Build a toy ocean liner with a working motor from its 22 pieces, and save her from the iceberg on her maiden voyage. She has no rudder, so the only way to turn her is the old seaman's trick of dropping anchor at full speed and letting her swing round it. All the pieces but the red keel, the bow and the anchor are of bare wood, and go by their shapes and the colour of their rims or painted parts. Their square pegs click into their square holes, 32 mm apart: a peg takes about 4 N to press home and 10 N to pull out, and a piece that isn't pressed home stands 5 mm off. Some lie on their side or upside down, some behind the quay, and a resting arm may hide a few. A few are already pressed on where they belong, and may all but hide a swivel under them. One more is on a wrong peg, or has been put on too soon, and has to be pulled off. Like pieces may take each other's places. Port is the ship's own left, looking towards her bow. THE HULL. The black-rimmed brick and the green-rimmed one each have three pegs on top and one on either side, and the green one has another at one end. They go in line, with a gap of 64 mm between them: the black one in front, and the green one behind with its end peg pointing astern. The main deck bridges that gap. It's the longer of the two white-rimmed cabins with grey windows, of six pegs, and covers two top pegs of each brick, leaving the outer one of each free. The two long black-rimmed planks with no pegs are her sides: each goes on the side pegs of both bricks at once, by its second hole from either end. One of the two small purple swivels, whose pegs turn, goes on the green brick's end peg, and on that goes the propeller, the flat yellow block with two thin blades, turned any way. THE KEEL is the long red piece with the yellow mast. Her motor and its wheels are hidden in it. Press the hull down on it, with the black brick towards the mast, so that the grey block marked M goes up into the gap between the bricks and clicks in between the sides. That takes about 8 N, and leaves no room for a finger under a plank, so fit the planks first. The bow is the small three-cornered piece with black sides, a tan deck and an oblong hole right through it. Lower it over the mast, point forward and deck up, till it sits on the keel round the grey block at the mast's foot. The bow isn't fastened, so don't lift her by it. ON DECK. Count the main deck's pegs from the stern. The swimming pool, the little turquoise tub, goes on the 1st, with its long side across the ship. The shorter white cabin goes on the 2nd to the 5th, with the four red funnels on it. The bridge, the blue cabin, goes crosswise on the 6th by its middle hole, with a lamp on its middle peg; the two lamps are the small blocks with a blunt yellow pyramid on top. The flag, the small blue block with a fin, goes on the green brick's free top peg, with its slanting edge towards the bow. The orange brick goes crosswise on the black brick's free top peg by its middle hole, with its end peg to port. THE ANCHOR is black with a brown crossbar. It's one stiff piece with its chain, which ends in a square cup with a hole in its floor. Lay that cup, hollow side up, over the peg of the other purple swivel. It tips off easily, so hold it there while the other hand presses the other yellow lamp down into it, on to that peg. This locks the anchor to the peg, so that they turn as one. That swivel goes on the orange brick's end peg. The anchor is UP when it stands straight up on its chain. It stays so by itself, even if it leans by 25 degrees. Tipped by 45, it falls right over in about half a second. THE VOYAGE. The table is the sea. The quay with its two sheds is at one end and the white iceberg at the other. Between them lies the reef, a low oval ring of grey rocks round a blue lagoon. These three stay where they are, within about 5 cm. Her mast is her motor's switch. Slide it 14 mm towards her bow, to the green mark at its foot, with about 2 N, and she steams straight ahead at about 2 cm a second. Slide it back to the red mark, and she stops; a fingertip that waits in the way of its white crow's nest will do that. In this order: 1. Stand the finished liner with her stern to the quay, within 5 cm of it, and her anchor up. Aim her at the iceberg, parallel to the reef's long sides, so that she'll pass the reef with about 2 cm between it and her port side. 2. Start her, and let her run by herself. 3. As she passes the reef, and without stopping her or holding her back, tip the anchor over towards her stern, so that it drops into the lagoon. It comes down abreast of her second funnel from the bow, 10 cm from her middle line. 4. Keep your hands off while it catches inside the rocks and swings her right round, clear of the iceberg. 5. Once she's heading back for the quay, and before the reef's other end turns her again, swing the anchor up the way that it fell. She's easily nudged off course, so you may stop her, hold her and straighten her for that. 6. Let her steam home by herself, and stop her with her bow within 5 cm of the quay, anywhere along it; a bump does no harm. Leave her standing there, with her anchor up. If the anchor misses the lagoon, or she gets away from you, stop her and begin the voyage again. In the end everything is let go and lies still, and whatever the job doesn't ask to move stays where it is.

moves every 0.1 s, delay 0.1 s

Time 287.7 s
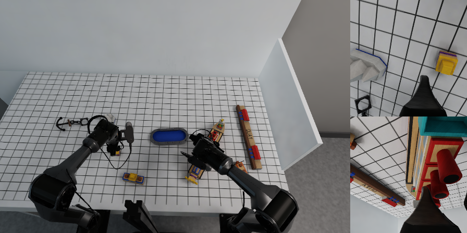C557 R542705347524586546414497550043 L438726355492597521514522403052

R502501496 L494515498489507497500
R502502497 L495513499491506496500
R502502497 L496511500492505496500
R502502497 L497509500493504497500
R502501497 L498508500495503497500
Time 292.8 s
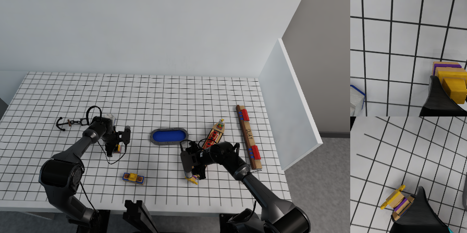C557 R517707326453587511480477595053 L441736354507600505504505400031

R485490505496513514500 L544485485501506486490
R486490506496513514500 L545486483501506486490
R486490507496513514500 L545487482501506485490
R486492508496513514500 L544487482501506485490
R486493509496513514500 L544486481501506484490
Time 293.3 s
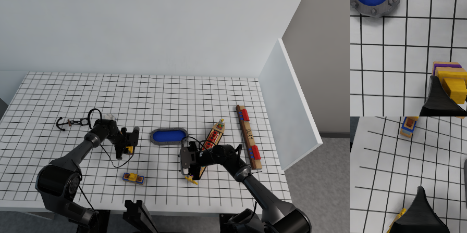C557 R512706326440579513497482598053 L459730349527596504497505400031

R486494510496513513500 L543485482502506484490
R486500510497512511500 L543483482502505484490
R486506511498511509500 L542482482502505484490
R487512511498509507500 L541482481502505485490
R487512510499506504500 L540482480502505484490
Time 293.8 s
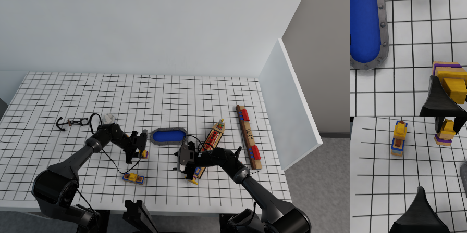C557 R507707328432571518513488598053 L475723342548588503492508401031

R489510509500504502500 L537482480502504485490
R490508507 L532484482502503486490
R493506507 L524487486501502489490
R496503506 L520490488501502491490
R498501505 L517491488501502492490
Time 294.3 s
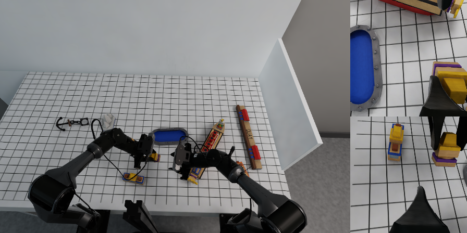C557 R504710329432571519515489598053 L487718336562578501489510401031

R499501505 L515492488501501493490
R499501505 L512493490501501494490
R499500505 L510494491501501495490
R499500505 L509495492501501496490
R499500505 L508498492501501496490
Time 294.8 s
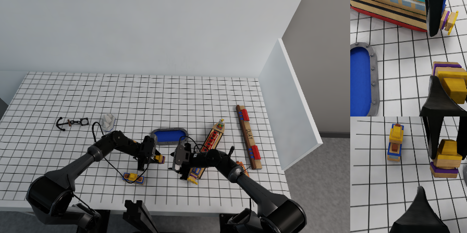C557 R504710329432571519515488598053 L492715333568573501489512401031

R499501505 L508500492500501496490
R499500505 L508501492500501496490
R499500505 L506500493
R499500505 L504500494
R499500505 L502500495
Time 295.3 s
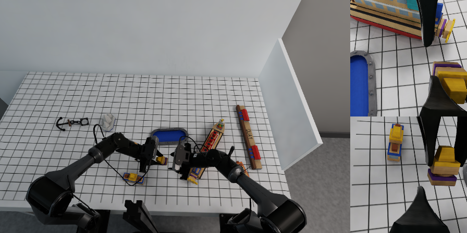C557 R504710329432571519515488598053 L494715332571570501488513402031

R499501505 L501500496
R499500504 L501500496
R499499503 L501500496
R500499502 L501500496
L501500496
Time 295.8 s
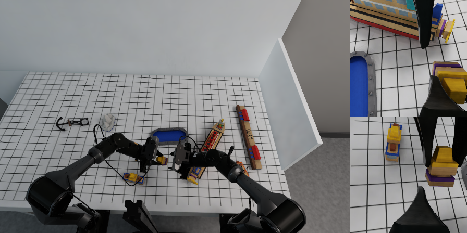C557 R504711330432571520516488598053 L494715332571570500488513402031

L501500496
L501500496
L501499498
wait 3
R494507502500500502500
R490515503500501503500
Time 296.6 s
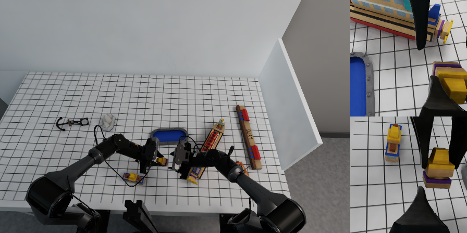C557 R503711330432570520516488598053 L495715331571570500488513402031

R487518504
R486518503
R487514503
R489512502
R494507500
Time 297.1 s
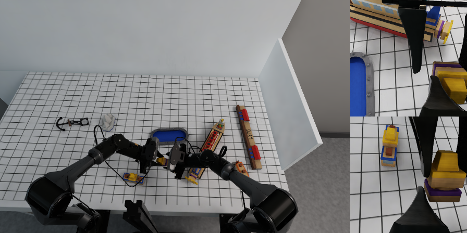C557 R498717332430569521518488598053 L495715331571570500488513402031

R497504499
R499501499500500500466
R500501499499499500466
R500501499499499500479
R500501499499500500489
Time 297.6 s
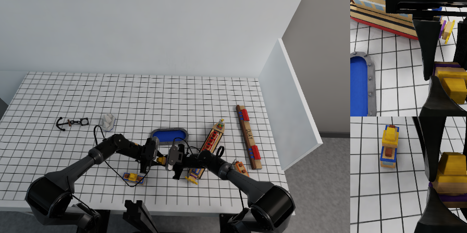C557 R497718332430568521518488598030 L495715331571570501489513402031

R500501499500500500489
R500501499499500500489
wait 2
R503508498498500498490 L499497501501499499490
R507514497497500497490 L499494503502499499490
R510520496497500495490 L498491505503498499490
R514525496496501493490 L498488507504498498490
R517530494495501492490 L498485509505498498490
R521536493494501491490 L498482510507498497490
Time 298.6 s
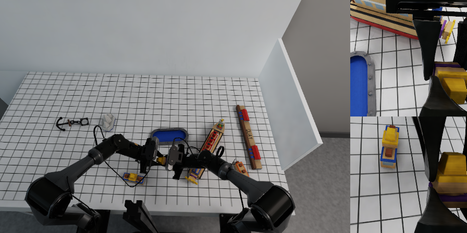C557 R497718332430568521518488598030 L495715331571570502489513401031

R524541492494501489490 L497479511507497497490
R527544492493501488490 L497477513508497496490
R526542492494501488490 L497477512508497496490
R522536491495500490490 L499479511507498496490
R504504497500499499490 L499493504502500499490
R495486503503499504490 L498502500499501501490
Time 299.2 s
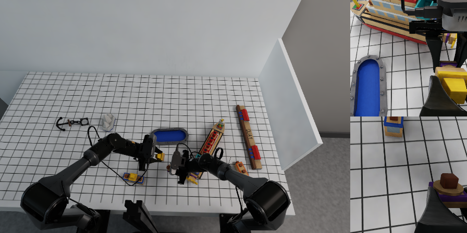C557 R504730330438577517518493598030 L494710333574567507492519402031

R492482503503499506490 L497505498498501502490
R494483504503499505490 L498504498
R494483503503499505490 L497506497497502502490
R494483502503499505490 L496507497497502502490
R494483501503499505490 L496508497497502502490
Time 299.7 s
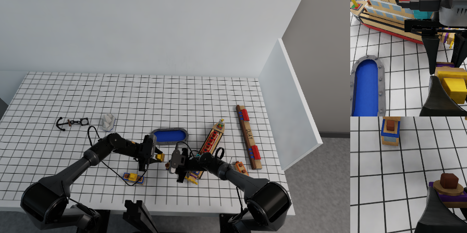C557 R502727331435573519518490598030 L494710332574568505491517402031

R494483501502499505490 L496508497498502503490
R494484501502499504490 L496509497498502503490
R494484500502498504490 L496509496497502503490
R495485500502498504490 L496510496497502503490
R496487499502498504490 L496509497497501503490
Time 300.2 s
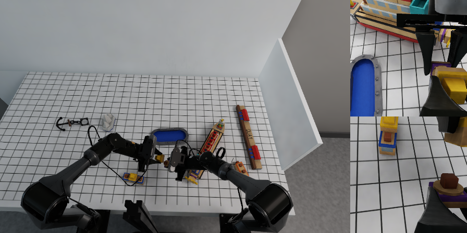C557 R500723332432571521518489598030 L494711332573568504490516402031

R497490499501499503490 L497508498498501502490
R498491499 L497508498498501502490
R499492499 L497507498498501502490
R499492499 L497507499
R499492499 L497507499
R499493499 L497507499
R499493499 L497506499
R499493499 L497506499
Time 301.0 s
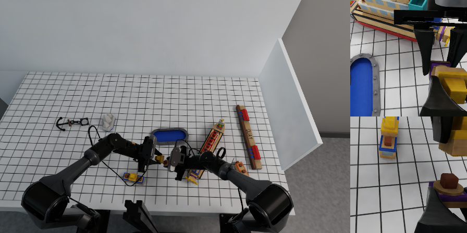C557 R500722332431570521518489598030 L493711331573569503490515402031

R499493499 L497505499
R499493499 L497505499
R499494499 L497505499
R499496499 L498505499
R500498500 L498504499
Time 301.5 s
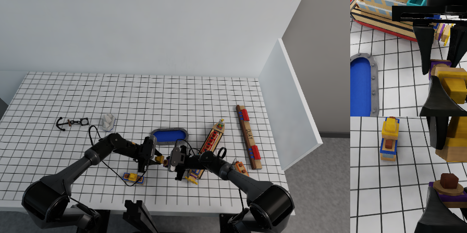C557 R499721332430569521518488598030 L493712331572569502490514402031

L498504499
L497504500
L497504500
L498504499
L498504499
L498504500
L485507503500501505490
L473510507501500509490
L463514509502500513490
L458514510503499515490
L456513511503499515490
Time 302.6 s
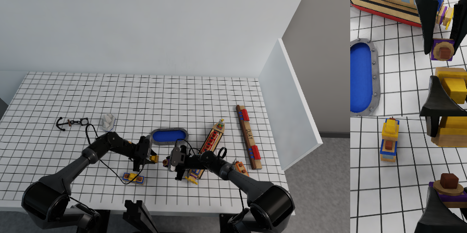C557 R499721332430568521518488598030 L484716334564577504488514402031

L455513510503498515490
L454514509502498515490
L454514508502497515490
L467511504501498511490
R494498504 L467511502500498511490
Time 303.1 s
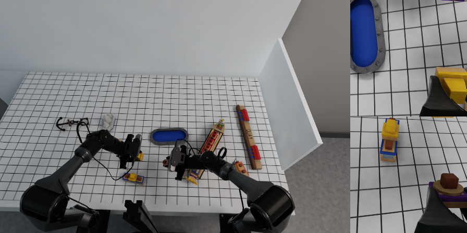C557 R499721332430569521518488598030 L467721338549587509489516402031

R488496508500499501490 L463513501499498512490
R483496511499498502490 L456516501499497514490
R487501507 L466512500500498510490
R481503510498497501490 L466512498499498510490
R474502515498497502490 L463513498499498511490
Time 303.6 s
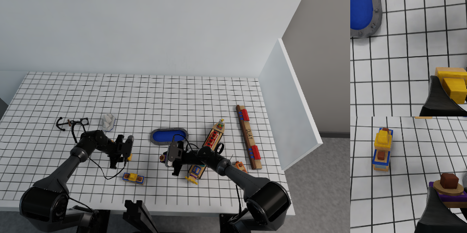C557 R495718337428567521517488598030 L454726339536593510491514401031

R467500519497497503490 L457516498499498514490
R475501513497498503490 L467512497499499511490
R474502512497497503490 L466512496499499511490
R470504514497497503490 L463514496499499511490
R464504518497496503490 L457517495499499513490
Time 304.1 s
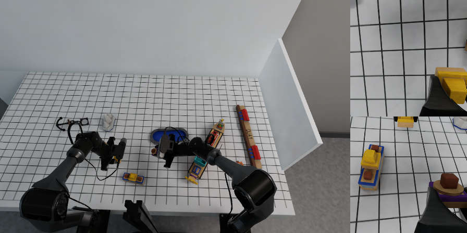C557 R484717345425564517514490599030 L440732338522597508491510401031

R473505512497497502490 L467513496500500510490
R472507511497497503490 L468513496500500510490
R468509513497496503490 L466515495499500510490
R463510516497496504490 L462518493499501511490
R460512516496495504490 L466519493498502510490
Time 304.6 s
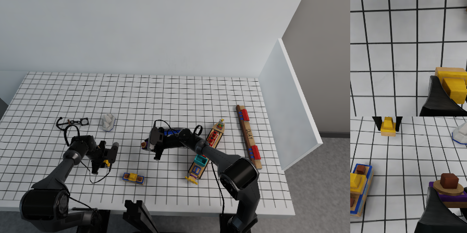C557 R472718354421560513510492599030 L427737335510599506493507401031

R459515514496495504490 L472519493498502509490
R460516513496495504490 L477518494499502507490
R460519511496495504490 L484517497500502505490
R460522510496495505490 L490516499500502503490
R461523508496495505490 L494515501
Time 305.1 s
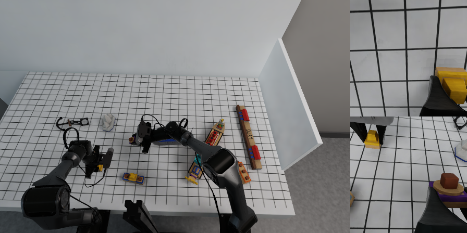C557 R456724362417556506503495600030 L419744333502600504491504400031

R462527506496495505490 L496514501
R463529504496494505490 L496514501
R470526501497495504490 L496512501
R476526498497496503490 L496509501
R480526497498497503490 L496505501
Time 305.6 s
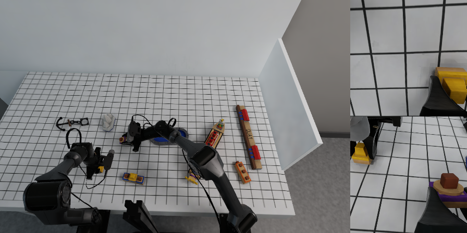C557 R444734365414551499498498600030 L419748333502600504491505400031

R485525496498497502490 L496503500500501502526
R491524496 L496503500500501502526
R495521495 L497503500500501502517
R496518496 L497503500
R497513496 L497503500
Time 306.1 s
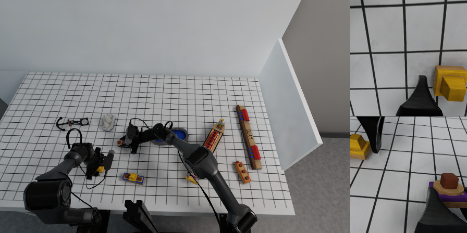C557 R441742365413550497496500600030 L419748333501600504492505400055

R497509496 L497503500
R497505497500500500526 L497503500
R498505497500500500526 L497503500
R498505496500500500517 L497502500
R498505497 L497502500
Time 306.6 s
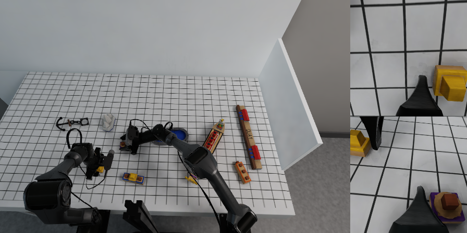C557 R441743365413549496496499600055 L419748333501600504492505400055

R498506497 L498502500
R498506497 L498502500
R498505497 L498502500
R498505497 L498502500
R498506497 L498502500
R503503497 L498502500
R507500497
R510499498
R509495499
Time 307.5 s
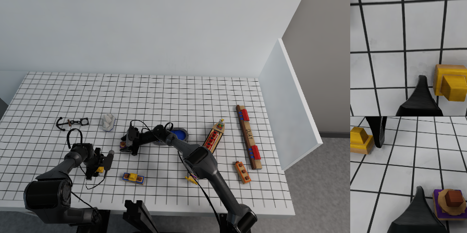C557 R442743364414550496495500600055 L418749333500600504491505401055

R508495501
R507496500
R507496498
R507496498
R507496498
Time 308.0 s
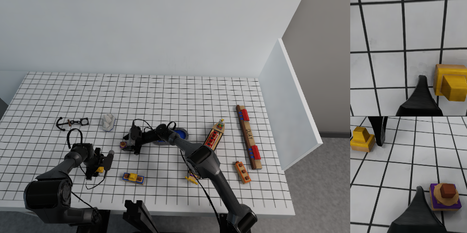C557 R445741365413550496496500600055 L418749333500600505491505401055

R505497498
R502499498
R501500498
R500500498
R500500498
R500500498
R500500498
R500500498
R500500498
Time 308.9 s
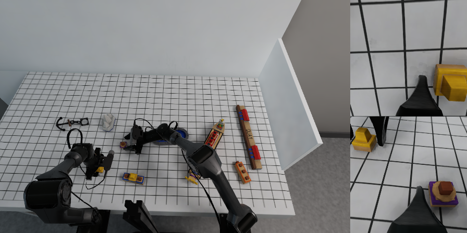C557 R446740365413550496496500600055 L418749333500600504491505401055

hold
hold
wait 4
L500490500
L500480500
L500470501501500500479
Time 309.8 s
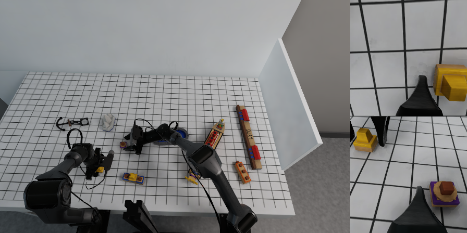C557 R446740364413549496495500600055 L418747333500600505491505401055

L500464501500500500479
L498471505501494499489
L496478510503487499500
L495484516505480498500
L494486520506476497500
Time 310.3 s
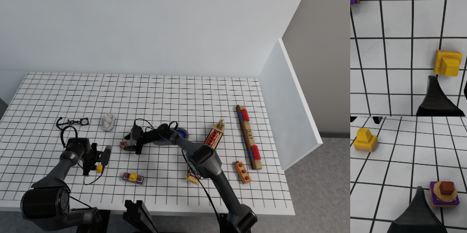C557 R446740364413549496495500600055 L417738336499600507499507400035

L493488521506475497500
L493491521505474496500
L492492521505474496500
L492492523506474496500
L491492523507474496500
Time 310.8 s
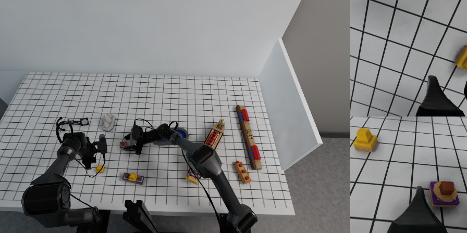C557 R446740364413549496495500600055 L413736344499599513532513406035

L490492524507474496500
L489492525508474496500
L489491525508474496500
L488491525508474495500
L488491525508474495500
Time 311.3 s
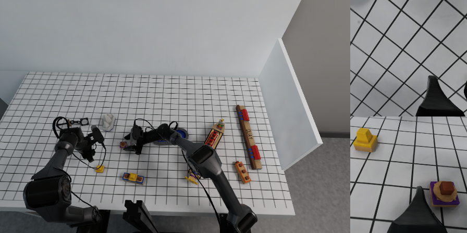C557 R446740364413549496495500600055 L408734352497598519562517423035

L487492525509474495500
L487492525509474495500
L486491525509474495500
L485491525509474495500
L484491525509474495500
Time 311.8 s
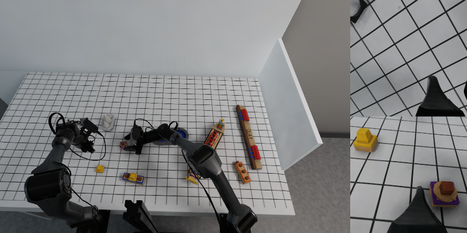C557 R446740364413549496495500600055 L403733360494597525585518450035

L484491524510475495500
L483491524510475494500
L483491524510475494500
L482491524510474494500
L482490523510474494500
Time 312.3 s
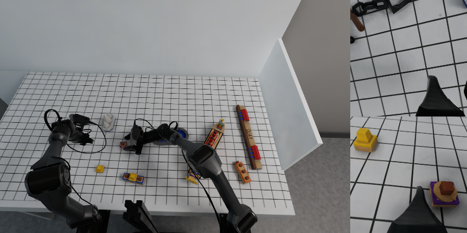C557 R446740364413549496495500600055 L396733367491595530597515482035

L481490523510475494500
L480490523511475494500
L480491522511475494500
L480491522511475494500
L479491522511475493500
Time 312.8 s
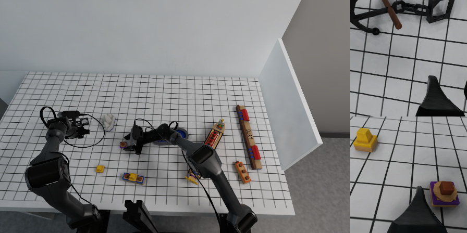C557 R446740364413549496495500600055 L388732374486593535598509516035

L478490521511475493500
L477490521511475493500
L477491521512476493500
L478492520512477494500
L480492518511479494500
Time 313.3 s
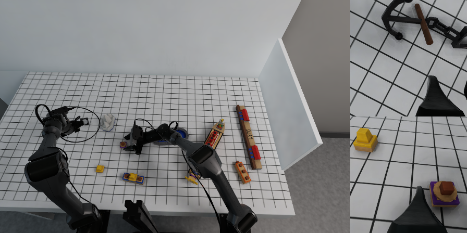C557 R446740364413549496495500600055 L379732380482590539588497547035

L483491516509483495500
L485491514508486496500
L488492513508489497500
L489493512507490498500
L490492511507492498500
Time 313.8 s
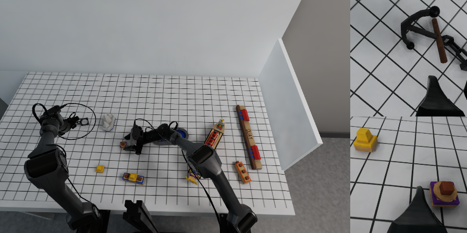C557 R446740364413549496495500600055 L374733383479589541578490562035

L491493511506493498500
L491494511506493499500
L492494511506494499500
L494493510505496500500
L495491508504498500500
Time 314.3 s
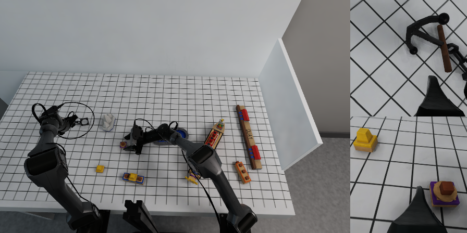C557 R446740364413549496495500600055 L372734385479589541573486567035

L496490508504498500500
L497490507504498501500
L497491506503499500500
L498492506503499500500
L498492506503499501500
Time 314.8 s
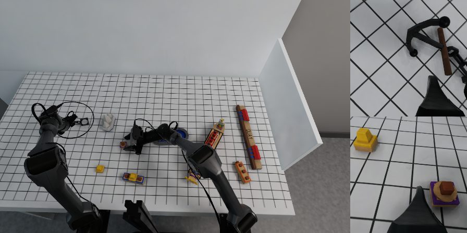C557 R446740364413549496495500600055 L372734386478588542572486568035

L498492506503499501500
L498492506503499501500
L498491505503499500500
L498492505503499501500
L498492506503500501500
L498492506503500501500
L498492505503500501500
L498491505503500501500
L498491506503499501500
L498492506503499501500
L498492505503500501500
L498492505503500501500
L498492506503500501500
L498492506503500501500
L498492505503500501500
L498492505503500501500
L498492506503500501500
L496495512504500501500
L493499518505500501500
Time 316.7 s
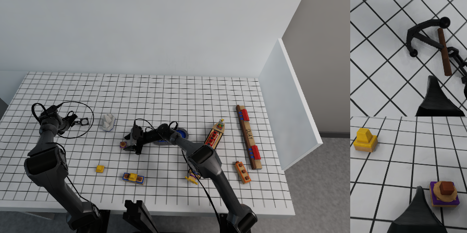C557 R446740364413549496495500600055 L372734386478588542572486568035

L492503522505500501500
L492505522506500501500
L493505520505499501500
L494505518505499501500
L494502516504499501500
